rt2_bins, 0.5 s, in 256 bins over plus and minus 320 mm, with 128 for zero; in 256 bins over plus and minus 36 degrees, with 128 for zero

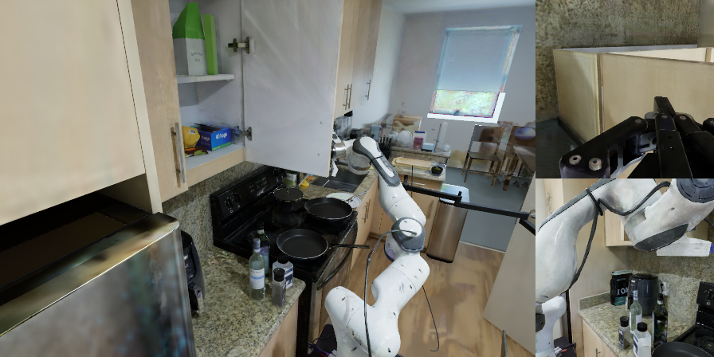R 430 -438 621, 79 60 -10, -61 80 1, 0. Camera -90 722 1021, 46 -80 -37, -87 -50 0

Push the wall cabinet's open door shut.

0 128 128 128 128 128 128 255
